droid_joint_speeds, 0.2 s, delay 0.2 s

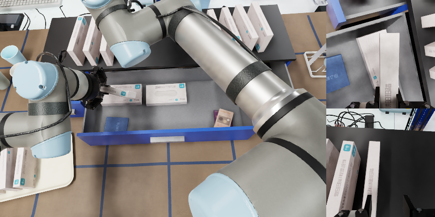R joints 121 -51 57 -123 -104 23, 716 120 271, 50 1 -87, 6 -100 2, 45. L joints -90 -90 -123 -31 82 -74, 534 197 200, 43 -14 -89, 85 -27 45, 21. Camera 177 -20 808, 41 4 -91, -2 -100 -5

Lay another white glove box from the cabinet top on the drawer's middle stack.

[0.01, 0.10, -0.17, 0.07, -0.01, 0.01, 0.49, -0.06, -0.16, -0.06, 0.35, 0.12, -0.24, 0.88]
